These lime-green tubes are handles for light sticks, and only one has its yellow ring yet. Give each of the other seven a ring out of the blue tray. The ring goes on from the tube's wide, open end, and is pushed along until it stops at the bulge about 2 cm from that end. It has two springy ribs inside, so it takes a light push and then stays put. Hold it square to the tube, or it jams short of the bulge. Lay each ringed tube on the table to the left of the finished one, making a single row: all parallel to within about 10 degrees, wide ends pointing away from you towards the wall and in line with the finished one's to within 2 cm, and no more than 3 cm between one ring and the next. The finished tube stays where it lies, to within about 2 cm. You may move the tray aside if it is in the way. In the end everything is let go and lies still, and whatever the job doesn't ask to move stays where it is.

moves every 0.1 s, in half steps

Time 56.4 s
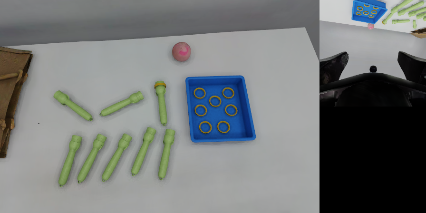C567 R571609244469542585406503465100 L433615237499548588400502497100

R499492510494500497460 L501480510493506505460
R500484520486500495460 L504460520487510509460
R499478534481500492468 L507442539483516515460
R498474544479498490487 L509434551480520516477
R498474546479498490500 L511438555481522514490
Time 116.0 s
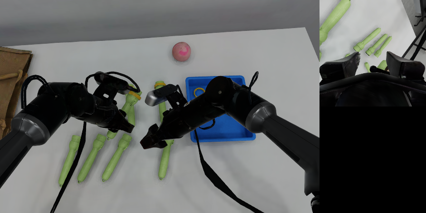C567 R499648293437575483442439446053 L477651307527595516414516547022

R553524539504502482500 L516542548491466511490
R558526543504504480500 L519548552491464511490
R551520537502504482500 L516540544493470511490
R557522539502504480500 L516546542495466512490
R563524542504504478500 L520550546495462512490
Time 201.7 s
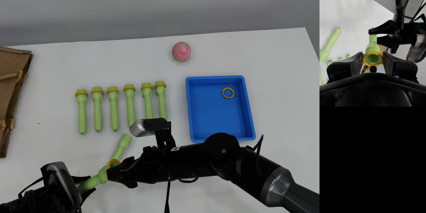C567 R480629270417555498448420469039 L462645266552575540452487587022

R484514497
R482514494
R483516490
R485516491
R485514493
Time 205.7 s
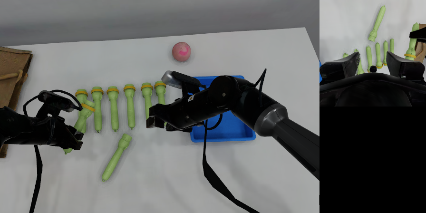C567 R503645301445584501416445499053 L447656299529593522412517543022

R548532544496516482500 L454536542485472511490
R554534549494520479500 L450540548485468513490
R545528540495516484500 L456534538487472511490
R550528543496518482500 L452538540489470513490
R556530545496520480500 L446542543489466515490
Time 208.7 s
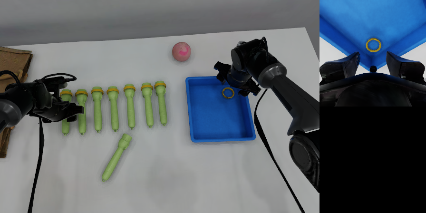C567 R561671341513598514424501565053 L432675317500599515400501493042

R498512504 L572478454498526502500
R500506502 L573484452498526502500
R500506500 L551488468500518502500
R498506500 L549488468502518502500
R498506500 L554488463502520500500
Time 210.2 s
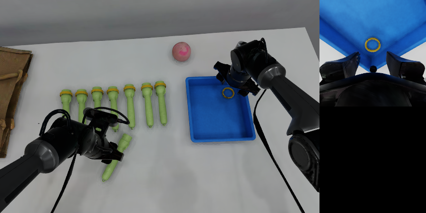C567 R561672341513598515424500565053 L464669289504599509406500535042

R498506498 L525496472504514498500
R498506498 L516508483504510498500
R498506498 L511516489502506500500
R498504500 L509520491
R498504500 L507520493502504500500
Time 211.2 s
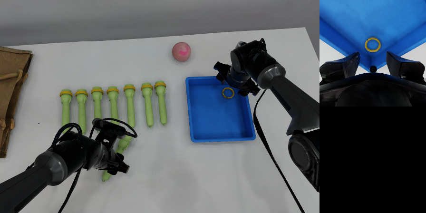C567 R561672341514598516424500565053 L467674284505599511409500540042

R500504498 L502512496
L502508496
L500508496
L500508496
L500508496
L500508496
L500508496
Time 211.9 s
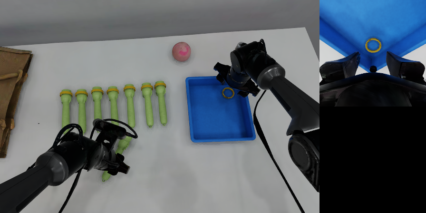C567 R562672341514598515424501565053 L467674284505599511409500541042

L500506496
L500504498
hold
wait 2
R500526504 L502518502
R501552508 L502534504
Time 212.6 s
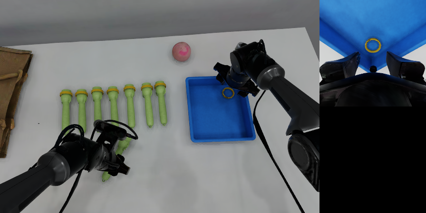C567 R561674342514598516424500565053 L467676284505599511409500541042

R501564506 L502544502
R502562504 L502544502
R502546502 L502536502
R502534502 L502528502
R502518502 L500516502
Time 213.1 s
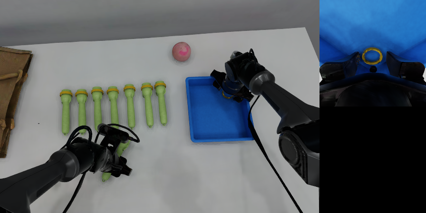C567 R561684342514598516423501564053 L468684284505599511409500541042

R502510500 L500506502
R502504500500500500460 L500502500500500500460
R502504500500500500460 L498500500500500500460
R502504500500500500462 L498500500500500500474
R502504500500500500462 L498500500500500500479
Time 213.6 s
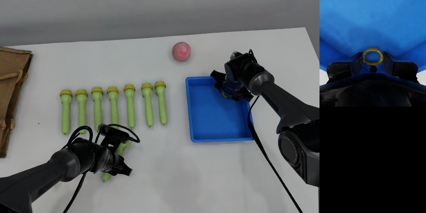C567 R561685342514598516423500564039 L468685284505599511409500541022

R502504500498500500462 L498500500500500500479
L500500500500500500479
R500470498 L498476500
R498438496 L498454500
R472414479497492508490 L489428487498506496490
R445398469495482514490 L482410474499514492490
R428418457492474519490 L479420466499520490490
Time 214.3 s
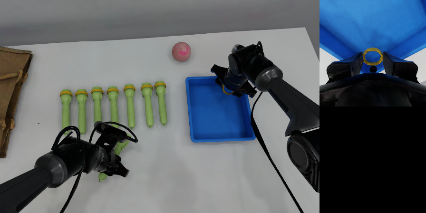C567 R558672340509598516421498561039 L467674283509599511411503546022

R420448447488468521490 L477438464499522488490
R434472450488472519490 L483456468499520488490
R436480450490472519490 L485462471501522486490
R432478450490472521490 L487462471505522486490
R440478456492476519490 L490466473505520486490
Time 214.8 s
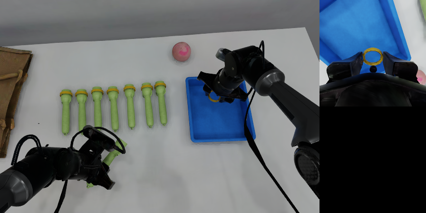C567 R544667330494599510411490545039 L464666277520597511420509559022

R436474456494474522490 L492466475507520487490
R430472452496472524490 L492464475509520487490
R438474456496474522490 L494468477507518487490
R436470456498474522490 L494468477509518487490
R432468454500472524490 L496466478511520487490
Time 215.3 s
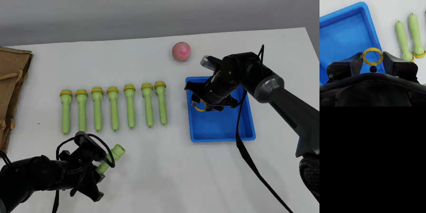C567 R532663321479598503407479529039 L462660273530594514430511570022

R437468458502476524490 L498470480511518489490
R435466458502476524490 L498470480513518487490
R434462454504474526490 L498468480517518487490
R441464459504476524490 L500470482515516489490
R440462456504476526490 L501470484517516489490
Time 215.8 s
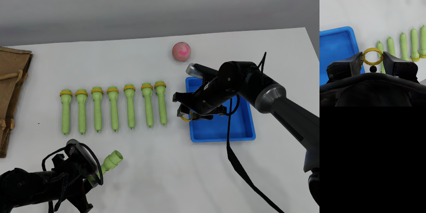C567 R521657311464593499407465513039 L462655270538590521439507579022

R436458452505476529490 L501470484519516490490
R442460457506478525490 L501472484517516489490
R442456457508478527490 L501472486519516490490
R440454452507476529490 L501470486521514492490
R446456457508478527490 L503472488519514492490
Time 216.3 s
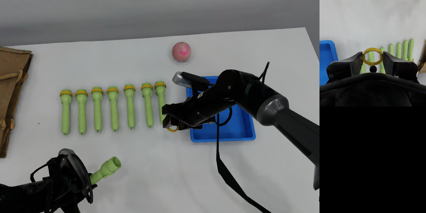C567 R510651302450586494414450498039 L461651268545584529448498585022

R446452453509480529490 L503474488519512494490
R446448451511480531490 L503474490519512494490
R452452456510482527490 L505476490517510493490
R452448456511482529490 L505478492515508493490
R450444451513482531490 L505480492512508495490
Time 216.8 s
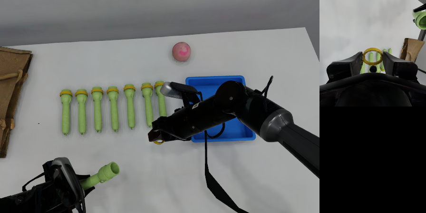C567 R501643292436577491425436484039 L461648267549580536454489588022

R456450456513484529490 L505484492510506495490
R456446456515484529490 L505488494506504497490
R456440450517484532490 L505490494
R462446456515486529490 L504490496
R464446459515488529490 L504492496
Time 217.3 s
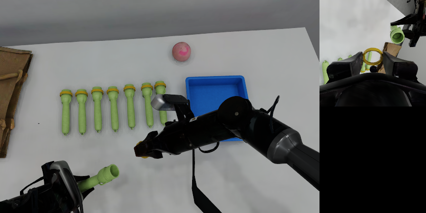C567 R493635282424564491440425470039 L461647266550578538456485588022

R465450461516490528490 L504492496
R467452463516492528490 L504492496
R476462478510494519490 L504492496
R475474484509496515490 L504492496
R475484486507498513490 L504492496
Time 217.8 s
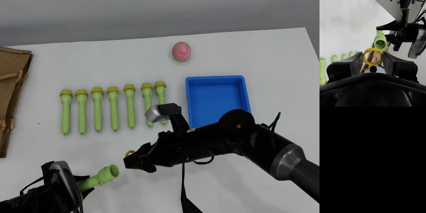C567 R488629276417556491451421462039 L461646266550578538456485588022

R475488484507498513490 L504494496
R475486486505498510490 L502496498
R481486490505498509490
R482490494503500506490
R484496497501500506490
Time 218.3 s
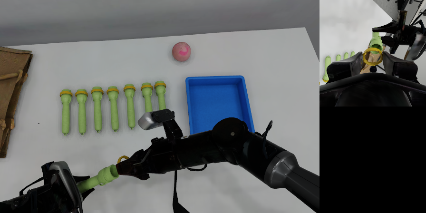C567 R484629273416553492454421460039 L461646266550578538456485589022

R482498494
R482502494
R488502497
R492500499
R496496502
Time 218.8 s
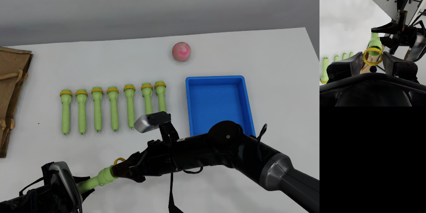C567 R483630273415552492455420460039 L461646266551578538456486589022

R496496502
R496496502
R496496502
R496496502
R496496502
R496496500
R498496500
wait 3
R494500495
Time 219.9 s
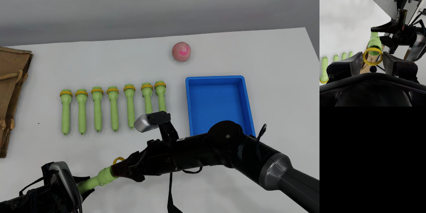C567 R482630273415551492455420460039 L461646266551577538456486589022

R491502491
R487506489
R485508489
R491508493
R496506498
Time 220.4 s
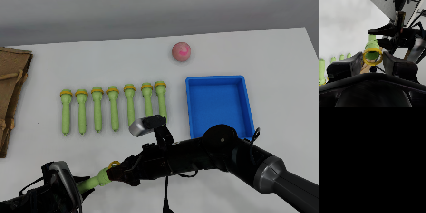C567 R480630271414551491457420460039 L461646266551577538456486589022

R500504500
hold
hold
hold
R496504498
R492506497
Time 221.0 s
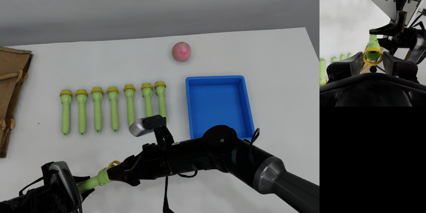C567 R480631271414551492456420460039 L461646266551577538456486589022

R494504497
R496502500
hold
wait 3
R496502500
R494504497
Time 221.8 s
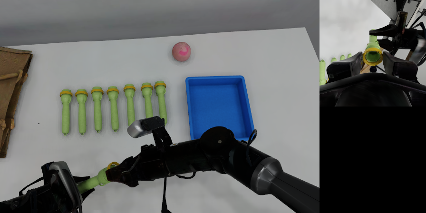C567 R479631271414551492456420460039 L461646266551577538456486589022

R490506497
R486510497
R484512497
R482512494
R486510495
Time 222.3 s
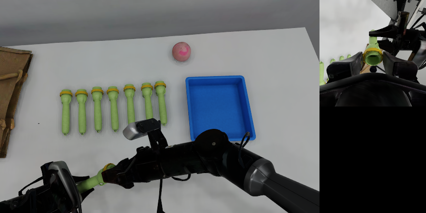C567 R477633270414551492456419460039 L461646266551577538455486588022

R486510497
R486510497
R488510497
R492506499
R496506500
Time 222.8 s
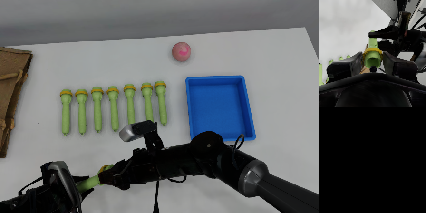C567 R475634270414551492456419460039 L461646266551577538455486588022

R496506498
R496506498
R496506498
R496506498
R496506498
R496506498
R498504498
R498504498
R498504498
R498504498
R498504496
R500502498500500498522
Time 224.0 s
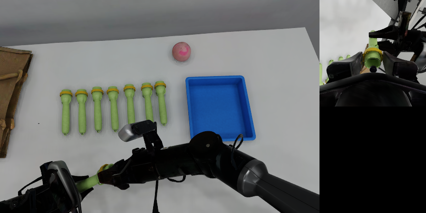C567 R474634270414551493456420460040 L461646266550578538455485588022

R500500500500500500522
R510494503500500500518
R521480510
R535468517 L486502527492490501490
R545458518 L476504548482480500490
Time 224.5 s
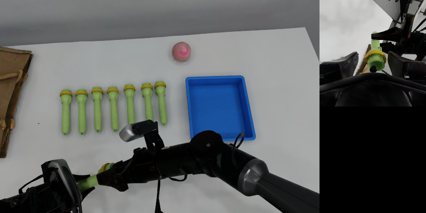C567 R476634271415552493455421459059 L461645268551577538454488588022

R559462513500502498500 L462510567472470501490
R570470508501502492500 L456520570466466501490
R556478505501502494500 L464520547474474502490
R558490503501502490500 L460524547476474504490
R564496500501504484500 L455528552473470506490
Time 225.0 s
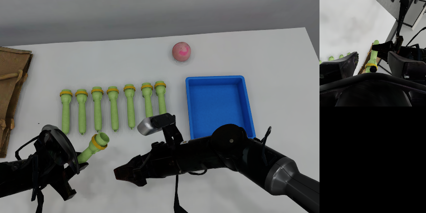C567 R486632272418557494450424459059 L455646281544583533438502578022

R556496499501504486500 L460524545478474504490
R560498501501506486500 L454528546477472506490
R566502504503508484500 L449532550475470506490
R556500505503508486500 L456528542479472506490
R560502507503510484500 L450532544479470508490
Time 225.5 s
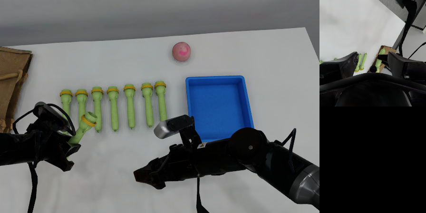C567 R497633272425566497441431458059 L448650291537589528424511564022

R565502510506512482500 L445536549479468508490
R557502511505512484500 L452534540483472509490
R561502512505512484500 L446536541483468509490
R565502512505512484500 L440540545483466511490
R557500511505512486500 L446534539485470509490
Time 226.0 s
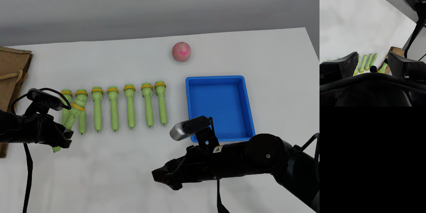C567 R507635272433574502432440459059 L439656301527593524412514545022

R561502512507514487500 L442536539485468511490
R565502512509514485500 L436540542485466511490
R559502511507514487500 L442538537487470509490
R561500514507514487500 L440540537489468511490
R565502512509516485500 L434544538489464513490
